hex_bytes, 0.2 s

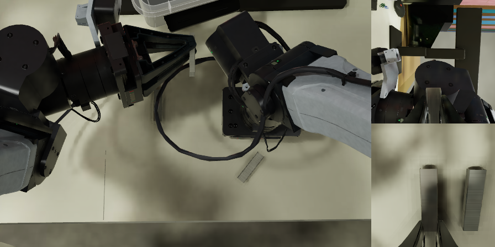R 112 698 225, 1 99 16, 100 -1 -1, 13. L 7 526 260, 94 2 34, 1 -100 3, 13. Camera 713, 2 95 30, 100 -2 0

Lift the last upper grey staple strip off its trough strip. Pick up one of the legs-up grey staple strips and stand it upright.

800800800800800800BA780080080080B8057F9ED3
